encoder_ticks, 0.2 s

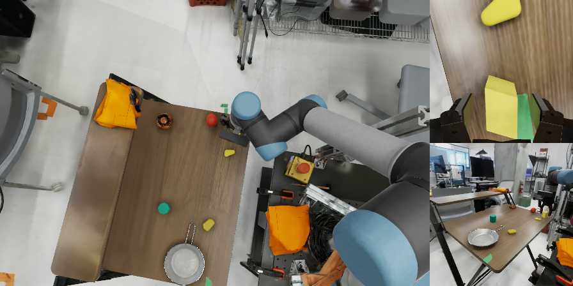R joints -225 -57 108 -141 -90 -127, 504 -315 35, 0 0 -100, 99 -15 0, 52. Camera 537 -76 1025, 4 -17 -98, -98 -21 0
-513,1403,3275,444,1024,606,52

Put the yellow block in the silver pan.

-512,1384,3271,468,1024,607,12
